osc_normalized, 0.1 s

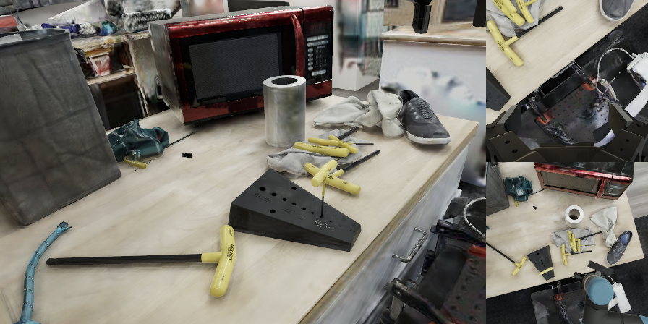R 353 -5 287, -2 1 -100, -61 -79 0, 85. Camera 194 575 369, 65 -59 -48, -70 -71 -8

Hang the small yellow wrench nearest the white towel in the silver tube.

[0.126, -0.015, -0.126, 0.002, -0.034, 0.091, -1.00]
